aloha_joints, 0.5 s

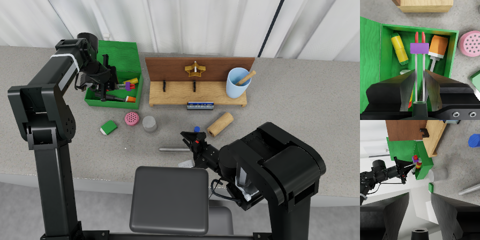R joints 31 121 17 88 -17 -91, 302 -16 145, 64 71 -31, -26 -18 -95, 35. L joints 3 151 124 -56 14 -88, 523 238 78, 12 -24 -96, -99 -2 -11, 16. Camera 90 -10 814, 37 2 -93, 0 -100 -2
[0.046, 2.630, 2.163, -0.980, 0.242, -1.531, 0.19, 0.542, 2.109, 0.303, 1.538, -0.294, -1.591, 0.42]

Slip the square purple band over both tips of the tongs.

[0.047, 2.693, 2.141, -0.882, 0.231, -1.521, 0.00, 0.542, 2.109, 0.303, 1.535, -0.294, -1.591, 0.42]
